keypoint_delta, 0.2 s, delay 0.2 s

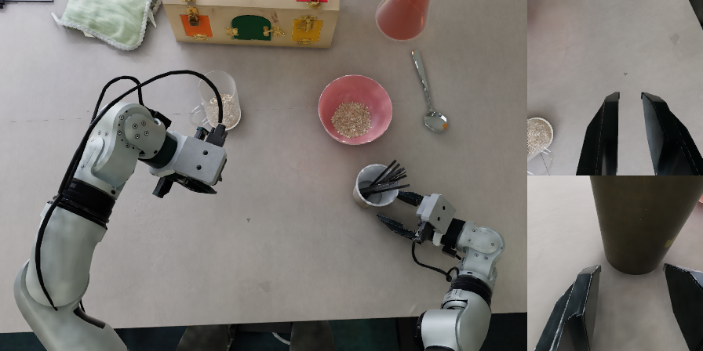R 218 838 142, -81 38 45, 49 2 87, 43. L -80 671 149, 54 81 -22, -37 -1 -93, 16. Camera 860, -1 97 23, 100 1 0

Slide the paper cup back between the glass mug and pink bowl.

R472499504501500509512499513 L500500500498500496502500504
